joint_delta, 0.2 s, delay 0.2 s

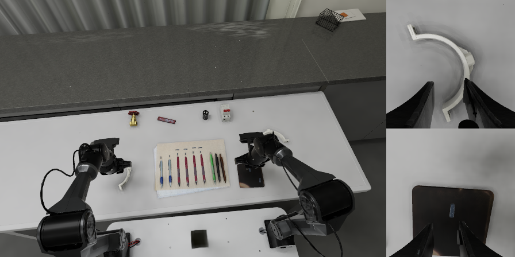R joints 14 84 -43 0 50 13, 237 -226 57, 2 1 -100, 3 -100 -1, 20. L joints 1 79 -45 -4 43 2, 261 294 87, 27 1 -96, 2 -100 0, 29. Camera -109 9 942, 52 -2 -85, -8 -100 -2

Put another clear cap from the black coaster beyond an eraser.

R493534506490479554499 L500500500500500500501
